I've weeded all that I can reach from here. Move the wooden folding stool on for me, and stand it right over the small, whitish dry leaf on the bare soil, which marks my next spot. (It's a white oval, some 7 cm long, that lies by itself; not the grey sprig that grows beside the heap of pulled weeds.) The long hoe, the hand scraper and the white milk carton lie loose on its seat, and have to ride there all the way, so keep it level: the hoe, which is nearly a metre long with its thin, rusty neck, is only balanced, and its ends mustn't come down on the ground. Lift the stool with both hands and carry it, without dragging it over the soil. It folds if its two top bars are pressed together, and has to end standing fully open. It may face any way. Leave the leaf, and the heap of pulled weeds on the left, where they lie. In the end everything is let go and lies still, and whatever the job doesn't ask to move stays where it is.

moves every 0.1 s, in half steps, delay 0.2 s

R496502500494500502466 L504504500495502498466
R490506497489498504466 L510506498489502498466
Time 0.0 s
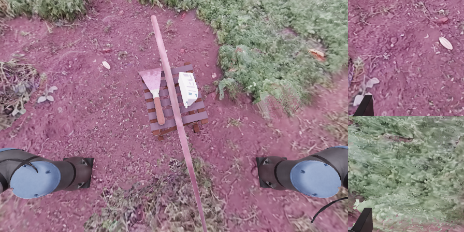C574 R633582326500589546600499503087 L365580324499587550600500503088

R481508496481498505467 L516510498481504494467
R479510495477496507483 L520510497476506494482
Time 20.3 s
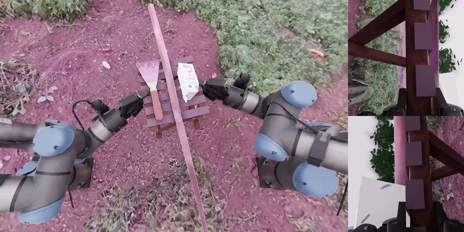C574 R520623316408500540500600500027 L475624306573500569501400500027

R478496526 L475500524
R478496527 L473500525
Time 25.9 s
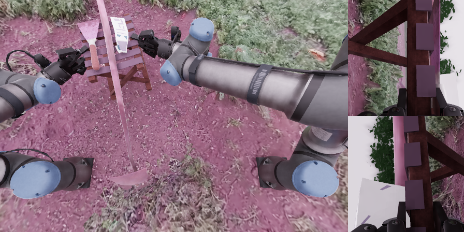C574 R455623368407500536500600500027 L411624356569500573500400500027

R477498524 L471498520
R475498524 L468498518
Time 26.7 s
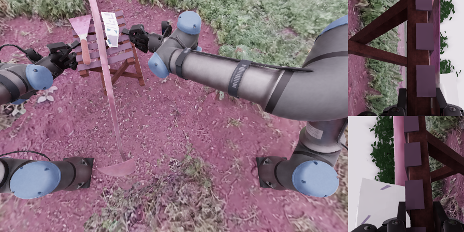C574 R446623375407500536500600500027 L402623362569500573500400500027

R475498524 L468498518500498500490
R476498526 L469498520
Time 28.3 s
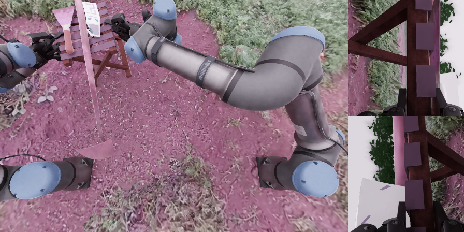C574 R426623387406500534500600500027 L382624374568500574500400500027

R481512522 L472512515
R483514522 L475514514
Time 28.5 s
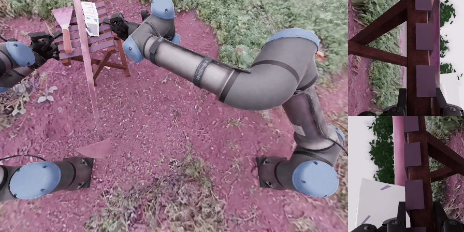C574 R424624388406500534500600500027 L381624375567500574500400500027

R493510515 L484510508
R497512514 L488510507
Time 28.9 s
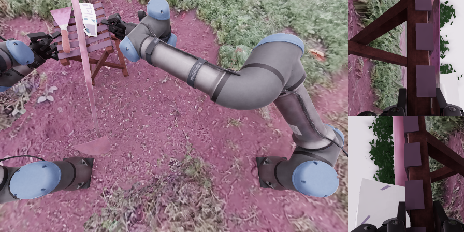C574 R422626390406500534500600500027 L378627376567500574501400500027

R498516511 L489514506
R502514510 L491512504
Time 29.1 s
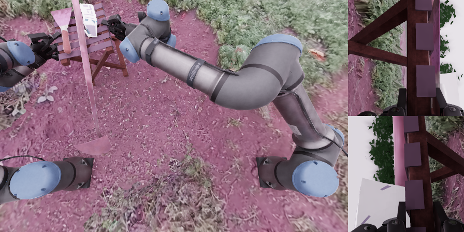C574 R421628391406500534500600500027 L377628377567500574500400500027

R502514510 L493512503
R503512507 L493510503
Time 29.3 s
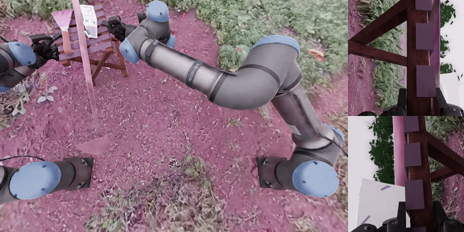C574 R421629391406500534500600500027 L377630377567500574500400500027

R503514507 L494510502
R505512507 L494508502
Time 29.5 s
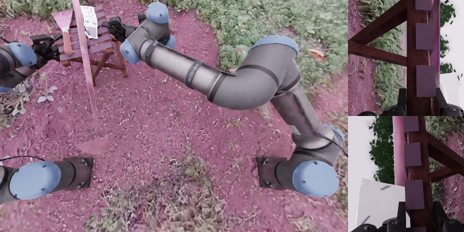C574 R420630391406500534500600500027 L376631377567500574501400500027

R505512507 L496508500
R505512507 L496508500
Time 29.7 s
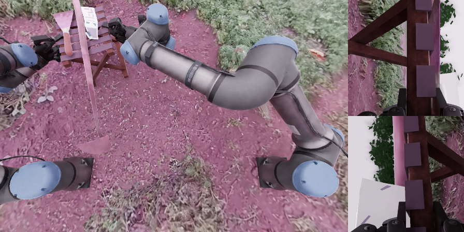C574 R420631391406500534500600500027 L376631377567500574501400500027

R505510507 L496506500
R505510509 L494506502
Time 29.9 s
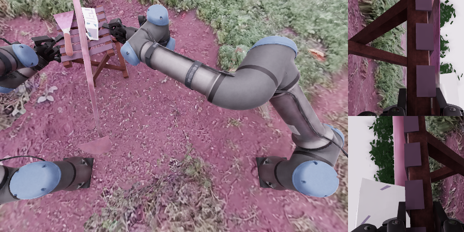C574 R420632391406500534500600500027 L376632377567500574501400500027

R505508509499500498490 L496504501
R505510509 L496504501
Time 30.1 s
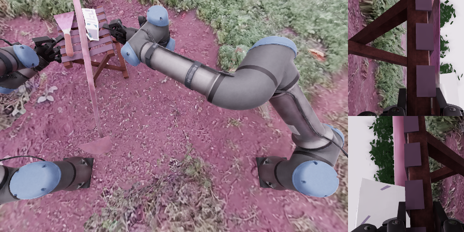C574 R420632391406500534500600500027 L376633377567500574501400500027

R505508509 L496504501
R505508509 L496504501
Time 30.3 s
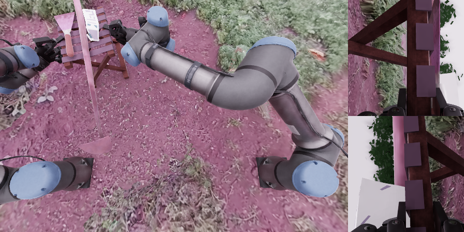C574 R420633391406500534500600500027 L376633377567500574500400500027

R505506507 L496502501
R505506507 L496502501
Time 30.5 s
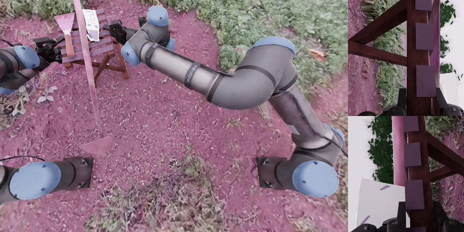C574 R420634391406501534501600500027 L376634377567500574500400500027

R505506507 L496502501
R505508507 L496504501
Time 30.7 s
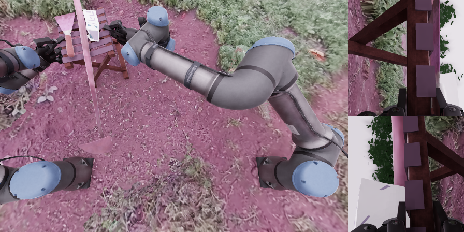C574 R420634391406501534501600500027 L376634377567500574500400500027

R505508507 L496504501
R505508507 L496506501
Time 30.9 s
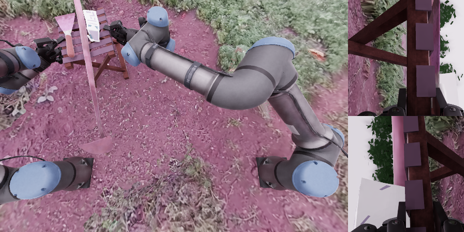C574 R420634391406501534501600500027 L376634377567500574501400500027

R507510506 L496506500
R507510506 L496508500
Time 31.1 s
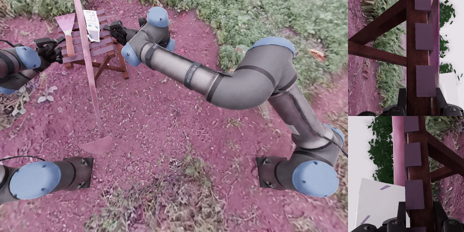C574 R420634391406501534501600500027 L376634377567500574501400499027

R506510504 L497508499
R504506505 L497506499
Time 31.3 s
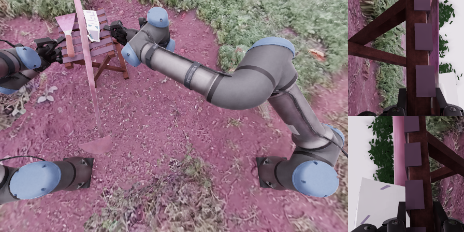C574 R420635391406501534501600500027 L376635377567500574501400499027

R504506505 L497506499
R503506503 L497506499497500499490
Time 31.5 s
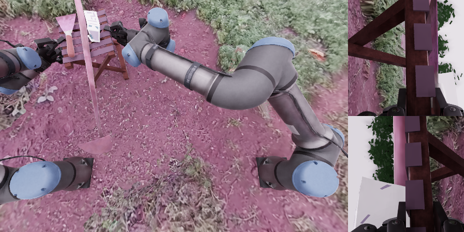C574 R420635391406501534501600500027 L376635377567500574501400499027

R503506503 L497506499
R503506503 L497506499
R503504503 L497506497
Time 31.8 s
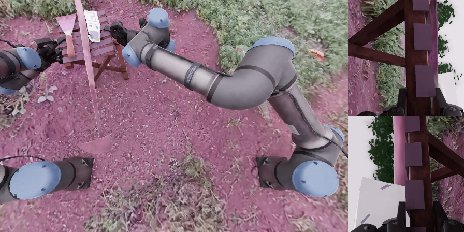C574 R420635391406500534500600500027 L376635378568500574500400499027

R503504503 L497506497
R503504503 L497506499
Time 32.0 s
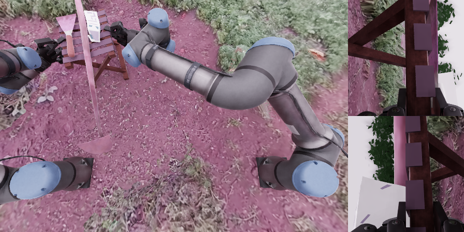C574 R420635391406500534500600500027 L376635377568500574500400499027

R503504503 L497506499
R501504504 L497506499
R501504504 L497506499
R503504503500500500527 L497506499497498499527
R503504503500500500527 L497506499497498499527
R503504503500500500527 L497506499497498499527
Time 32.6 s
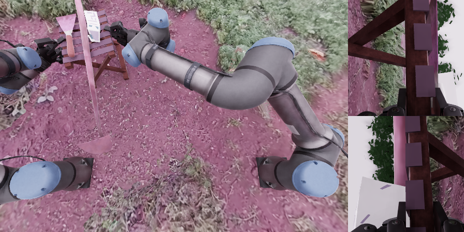C574 R420635391406501534501600500027 L376635377568500574500400499027

R501502502500500500518 L499502498500500500519
R500502500500500500506 L499502498500500500507
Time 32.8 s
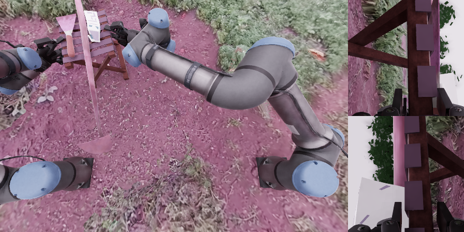C574 R421636391406501534501600500047 L376635377567500574500400500047

hold
hold
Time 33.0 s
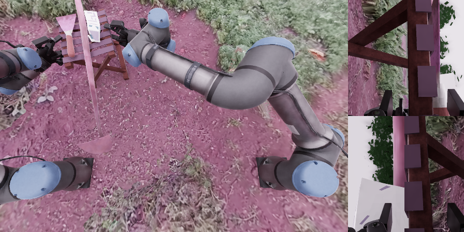C574 R421636392406501534501600500053 L376635377567500574500400500054

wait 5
R509498496 L495500491
R519498493 L488498485
R528494489 L481496477
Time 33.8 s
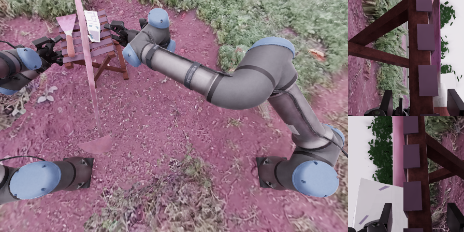C574 R421636391406501534501600500053 L376636377567500574500400500054

R531486490 L478492476
R530488489 L477494474
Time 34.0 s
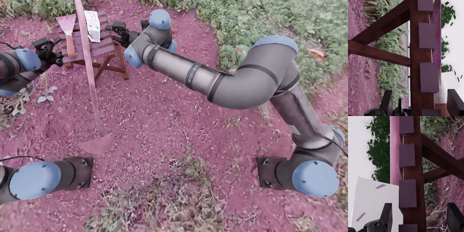C574 R423637391406501534501600499053 L374636375567500574500400500054

R522488491 L482494481
R522486491 L483492483
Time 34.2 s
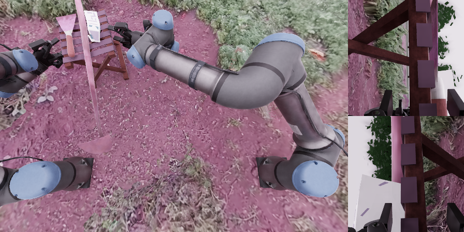C574 R426636390406501534501600499053 L373636373567500574500400500054

R525484493 L482488481
R531482490 L481488477
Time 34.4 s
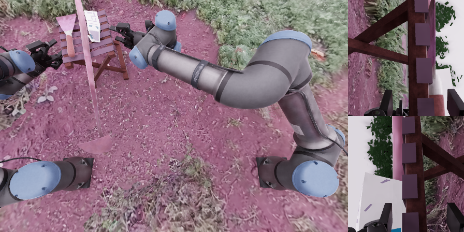C574 R428636389406501534501600499053 L371635372567500574500400500054

R526482490 L481488479
R519484493 L488492485
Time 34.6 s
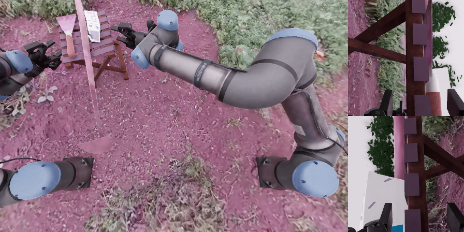C574 R431635388406501534501600499053 L369634369567500574500400500054

R522474491 L482480481
R532464488 L477468474
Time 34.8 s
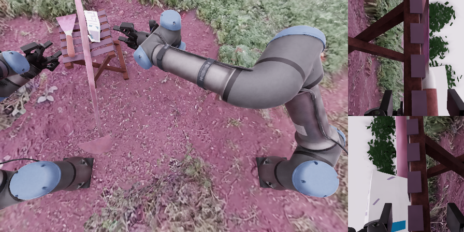C574 R433634387406501534501600499053 L367634368567500574500400500054

R534448487 L475452473
R526444490 L481448479
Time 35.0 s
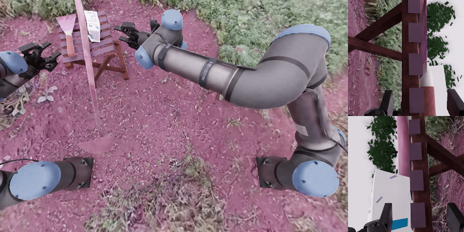C574 R435632386406501534501600499053 L366632366567500574500400501054

R513460495 L489464489
R507480497 L496482495
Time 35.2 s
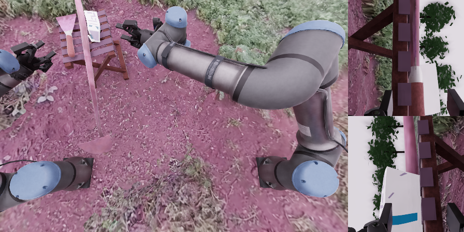C574 R438628385406501534501600500053 L364627364567500574500400501054

R502494499 L500496500
R500494500 L501496502
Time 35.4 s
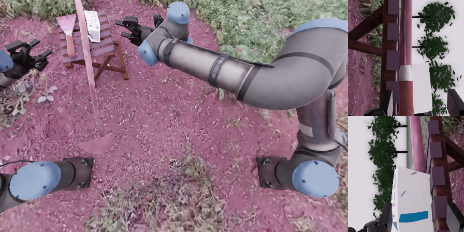C574 R438626385406501534501600500053 L363626363567500574500400500054

R500494500 L500496500
R500494500 L500496500
R500496500
hold
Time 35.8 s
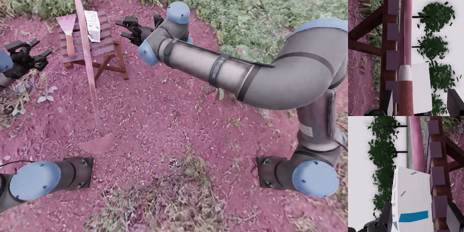C574 R439626385406501534501600500053 L363625363567500574500400500054

hold
hold
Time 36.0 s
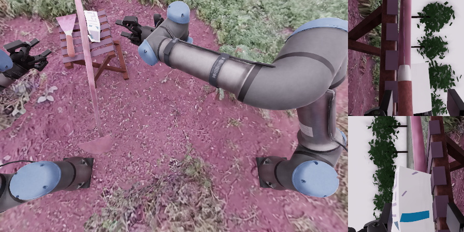C574 R439625385406501534501600500053 L363625363567500574500400500054

hold
hold
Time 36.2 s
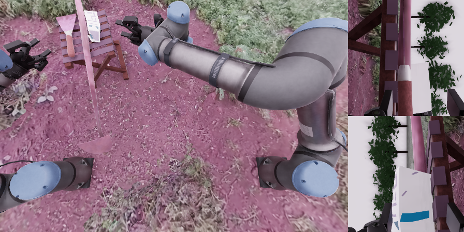C574 R439625385406501534501600500053 L363625363567500574500400500054

hold
hold
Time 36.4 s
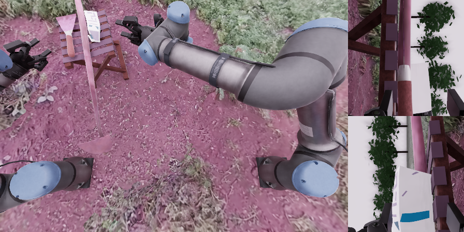C574 R439625385406501534501600500053 L363625363567500574500400500054

hold
hold
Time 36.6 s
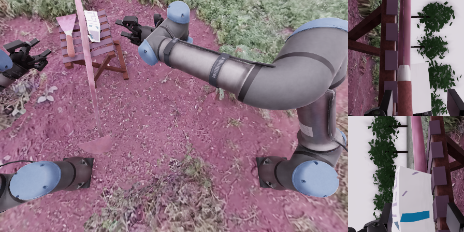C574 R439625385406501534501600500053 L363625363567500574500400500054

hold
hold
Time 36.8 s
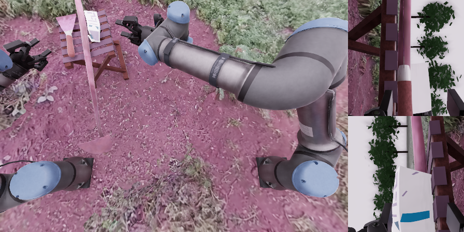C574 R439625385406501534501600500053 L363625363567500574500400500054

hold
hold
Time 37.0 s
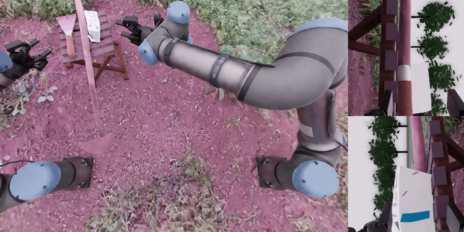C574 R439625385406501534501600500053 L363625363567500574500400500054

done
